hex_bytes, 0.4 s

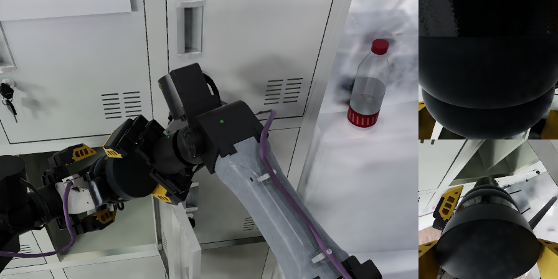R -97 601 471, -65 72 24, 68 69 -25, 87. L -169 674 501, 69 28 67, 38 64 -66, 93. Camera 1112, 3 74 67, 100 -3 0

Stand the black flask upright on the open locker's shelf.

8088057F58008148047D47FF8068027F77FF7F3A47
